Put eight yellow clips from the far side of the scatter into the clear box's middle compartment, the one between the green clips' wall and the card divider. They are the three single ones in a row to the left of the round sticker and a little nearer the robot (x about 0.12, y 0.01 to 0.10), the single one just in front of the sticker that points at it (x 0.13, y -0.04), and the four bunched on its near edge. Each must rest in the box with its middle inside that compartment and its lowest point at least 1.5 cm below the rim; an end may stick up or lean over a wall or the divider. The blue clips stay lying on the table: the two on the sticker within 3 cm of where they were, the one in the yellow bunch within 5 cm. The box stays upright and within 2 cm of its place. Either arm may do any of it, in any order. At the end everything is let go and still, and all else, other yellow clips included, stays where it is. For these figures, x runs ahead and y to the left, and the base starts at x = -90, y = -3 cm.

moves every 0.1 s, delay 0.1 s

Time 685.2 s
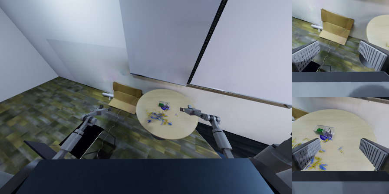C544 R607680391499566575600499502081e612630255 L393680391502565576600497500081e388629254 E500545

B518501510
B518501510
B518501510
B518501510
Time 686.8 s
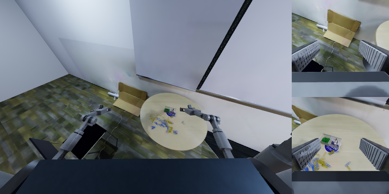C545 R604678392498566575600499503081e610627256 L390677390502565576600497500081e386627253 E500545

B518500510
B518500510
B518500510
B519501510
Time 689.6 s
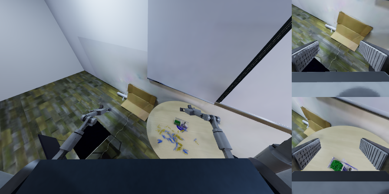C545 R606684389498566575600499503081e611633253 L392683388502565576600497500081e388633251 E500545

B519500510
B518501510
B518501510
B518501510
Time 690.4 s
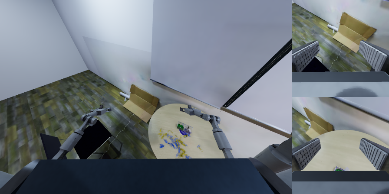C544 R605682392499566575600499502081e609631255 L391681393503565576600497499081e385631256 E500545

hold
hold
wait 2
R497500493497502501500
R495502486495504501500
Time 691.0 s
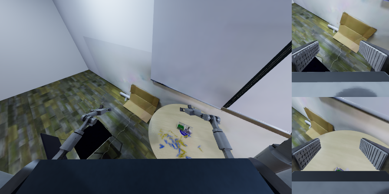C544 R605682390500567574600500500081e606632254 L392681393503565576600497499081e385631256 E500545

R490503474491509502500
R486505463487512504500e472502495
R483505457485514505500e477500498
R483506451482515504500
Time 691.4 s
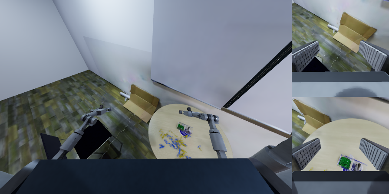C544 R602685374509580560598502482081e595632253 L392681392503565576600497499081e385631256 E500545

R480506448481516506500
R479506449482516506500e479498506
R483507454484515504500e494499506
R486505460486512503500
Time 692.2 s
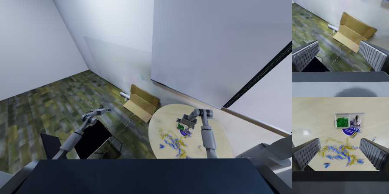C544 R590690342513597520586499449081e584632256 L392681393503565576600497499081e385631256 E500545

hold
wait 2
R500507500e500507500 L500507500e500507500
R499514500e500514500 L500514499e500514499
R500518500e500516499 L500518500e501516499
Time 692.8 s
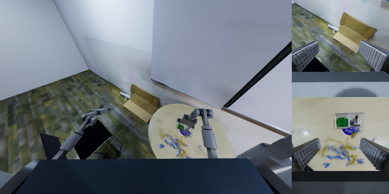C544 R590691343513597520586499449081e586633257 L392683393503565576600497499081e385632256 E500545

R500517500e500517499 L500518500e500516500
R500518500e500518500 L500518500e500518500
R500518500e500518500 L500518500e500518500
R500518500e500518500 L500518500e500518500
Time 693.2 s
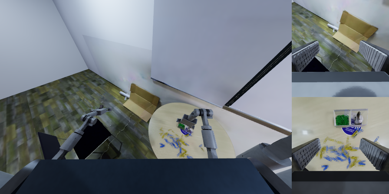C545 R590693338513597520586499448081e585635253 L392685390504565576600497498081e385634253 E500545

R500518500e500518500 L500518500e500518500
R500518500e500518500 L500518500e500518500
R500512500e500512500 L500512500e500512500
R500506500e500506500 L500506499e500506500
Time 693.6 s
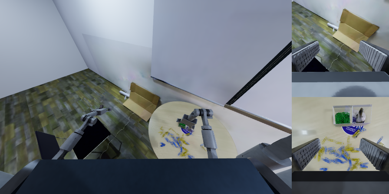C545 R590691342512597520586499449081e586633256 L392683391503565576600497499081e386632255 E500545

R500503500e500504500 L500503500e500504500
R500503500e500505500 L500503500e500504500
R500503500e500505501 L500502500e500505500
R500503500e500504500 L500503500e500504500
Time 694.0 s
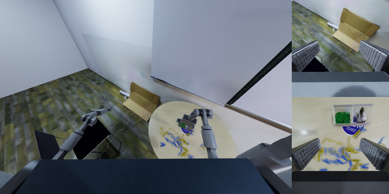C545 R590691342513597520586499450081e586633256 L392683391503565576600497499081e386632254 E500545

R500503500e500504500 L500503500e500504500
R500503500e500505501 L500503500e500505500
R500503500e500506501 L500503500e499506500
R500504501e500504500 L500504500e499504500
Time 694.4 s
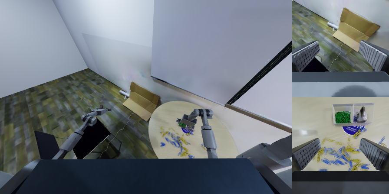C545 R590690344512597521587499451081e587632258 L391682390501565576600497501081e387631253 E500545

R500503500e500503500 L500503500e500503500
R500503500e499504500 L500503500e500504500
R500503500e499505501 L500503500e500505500
R500503500e500506501 L500503500e500506500
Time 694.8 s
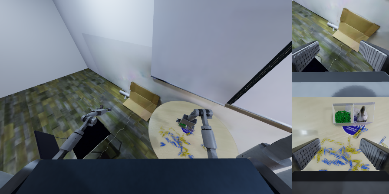C545 R590691344512597521587499451081e587632258 L391682390501565576600497501081e387631253 E500545

R500503501e500505500 L500503500e500505500
R500503500e500504500 L500503500e500504500
R500503500e500505500 L500503500e499504500
R500503499e500506500 L500503499e499505500
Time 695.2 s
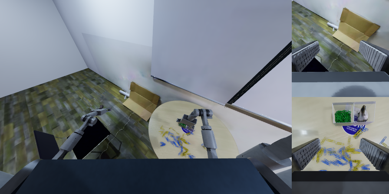C545 R590691344512597520587499451081e587632258 L391682390501565576600497501081e387631253 E500545

R500503501e500505500 L500504500e500505500
Re500503500 L500502500e500503500
Re499503500 Le500503500
Re499503500 Le500503500
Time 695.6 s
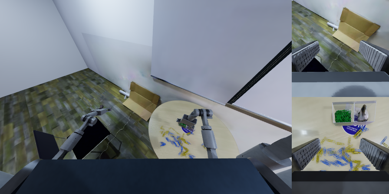C545 R589693340513597520586499450081e587635255 L391685389503565576600497499081e385634253 E500545

Re500503500 Le500503500
Re500503500 Le499503500
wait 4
R503511497497501502460
R506520494494502504460
R511533492490504507460e530501514
R516546489487506509471e539500520
R522548488486506508490
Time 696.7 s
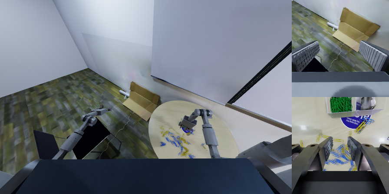C545 R592705337504600508584501446029e592635258 L391685389503565576600497499081e385634253 E500545

R519547486486506508500
R513534492490505506500
R509521495493503504500e518497515
R503509499497501502500e514498507
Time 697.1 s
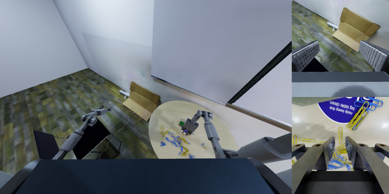C545 R598722332492599490579500439025e600634266 L391685389503565576600497499081e385634253 E500545

R502502500
hold
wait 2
R499503500501500500495
R499505501501501501495
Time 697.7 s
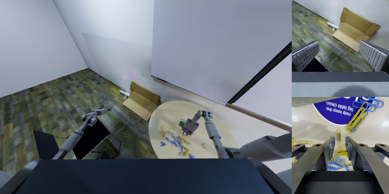C545 R600723333493599490579499439024e603633268 L391685389503565576600497499081e385634253 E500545

R499505501500501501495
R499504500
R499504500501500501500e508500498
R499505500e510500497
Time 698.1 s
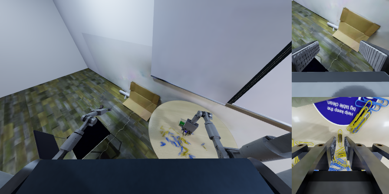C545 R597724333490599491579502438019e604633268 L391685389503565576600497499081e385634253 E500545

R499505500
R499504500500501500500
R500503500
R500503500
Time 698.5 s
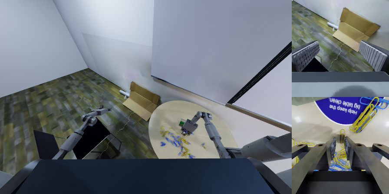C545 R598726333491599491578502438019e605633267 L391685389503565576600497499081e385634253 E500545

R500503500
R500503500e508500499
R500503500e509500499
R502503499
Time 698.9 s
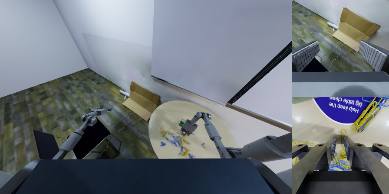C545 R597727333490599491578502437019e606633268 L391685389503565576600497499081e385634253 E500545

R501503499
R500503500
R500500500
R500500500
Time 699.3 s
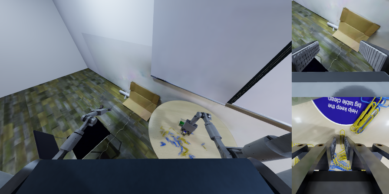C545 R598727333490599491578502437019e607633268 L391685389503565576600497499081e385634253 E500545

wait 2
R500502500
R500503500
R500502501500500500495
R500501501500500500495
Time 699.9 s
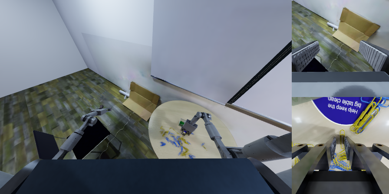C545 R598727333490599491577502436019e607633268 L391685389503565576600497499081e385634253 E500545

R500500500500499500495
R499501499500498500495
R500499500500499500495
R500500500500500500495
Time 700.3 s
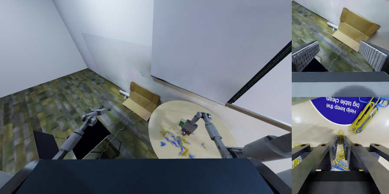C545 R598727332491599491577501437010e607633268 L391685389503565576600497499081e385634253 E500545

R500493500500500500495
R500486500500500500495
R500485501500500500495
R500485501
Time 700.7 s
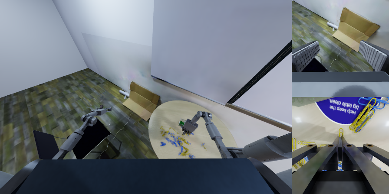C545 R597723333490599491578502437000e607633267 L391685389503565576600497499081e385634253 E500545

R500491501
R500498501
hold
hold
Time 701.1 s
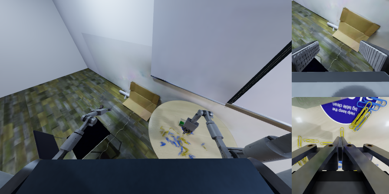C545 R597720333491599492578502437000e608633267 L391685389503565576600497499081e385634253 E500545

hold
R500504500500500499524
R500507501500499499524
R499507501499499499521
R500508501499499498506
R499505501
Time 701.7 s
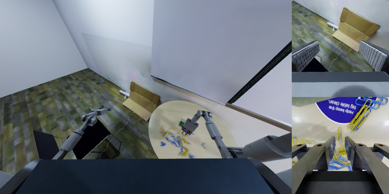C545 R598723333493599490578499438022e607633268 L391685389503565576600497499081e385634253 E500545

hold
hold
hold
R500502500500499501495
R500504500501499501495
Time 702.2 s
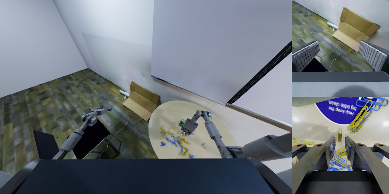C545 R598724333493599490579499438022e607633268 L391685389503565576600497499081e385634253 E500545

R500505500501499501495
R499504500
R500504500
R500505500500499501500
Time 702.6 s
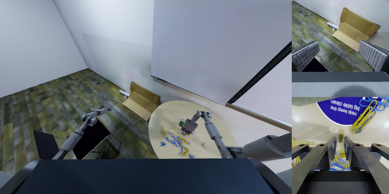C545 R598725333492599491579501439017e607633268 L391685389503565576600497499081e385634253 E500545

R500505501
R500504500
R500503500
R500503500e506500500
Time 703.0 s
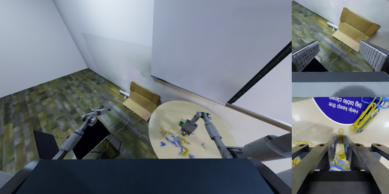C545 R598727332491599491580501440017e608633268 L391685389503565576600497499081e385634253 E500545

R500502500e506500500
R501502500
R500503500
R500500500
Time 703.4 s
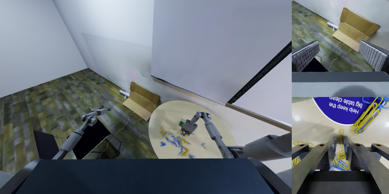C545 R597727333491599490579502439017e609632268 L391685389503565576600497499081e385634253 E500545

R500500500
hold
R500500500
R500499500
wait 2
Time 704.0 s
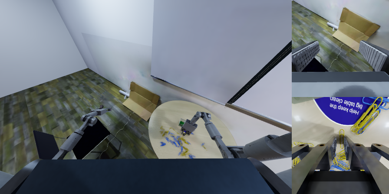C545 R597727333491599491580502439017e609632269 L391685389503565576600497499081e385634253 E500545

hold
R500502500
R500503500
R499502500500500500495
R499501500500500500495
R500501500500500500495
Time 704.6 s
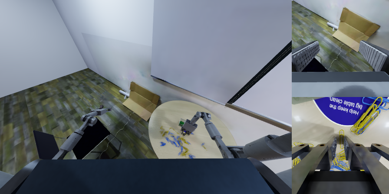C545 R598727333491599491579502439013e609632269 L391685389503565576600497499081e385634253 E500545

R500501501500500500495
R500500501500500500495
R500500501500500500495
R500501501500499500495
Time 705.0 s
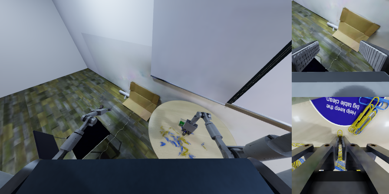C545 R598728333491599490579501439006e609632269 L391685389503565576600497499081e385634253 E500545

R499501500500499500495
R498501500
hold
hold
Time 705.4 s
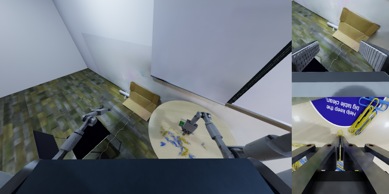C545 R599728333491599491579501439002e609632269 L391685389503565576600497499081e385634253 E500545

R500493500500500500509
R500486500
R500485501
R500485500
R500491500
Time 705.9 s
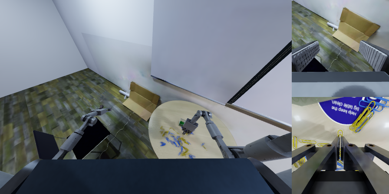C545 R597722333491599491580502440002e609632268 L391685389503565576600497499081e385634253 E500545

R500498501
hold
hold
R501493501
R501487501
